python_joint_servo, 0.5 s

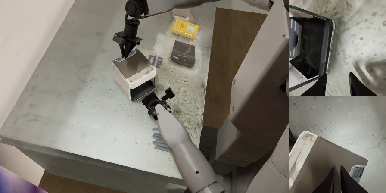R joints -45 -52 52 99 -17 -46 59, 599 -159 229, 14 51 -85, 96 -28 -1, 9. L joints 14 32 -49 -108 -43 7 50, 458 -47 61, 31 -59 -74, -68 41 -61, 33. Camera 352 528 1058, 12 -51 -85, -98 -22 0
right.servo_j([-0.790, -0.900, 0.903, 1.726, -0.294, -0.808, 1.038])
right.gripper.move(0.009)
left.servo_j([0.245, 0.565, -0.861, -1.883, -0.754, 0.130, 0.868])
left.gripper.move(0.033)

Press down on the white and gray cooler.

right.servo_j([-0.860, -0.909, 0.959, 1.696, -0.294, -0.787, 1.063])
right.gripper.move(0.010)
left.servo_j([0.312, 0.531, -0.910, -1.847, -0.781, 0.084, 0.927])
left.gripper.move(0.032)
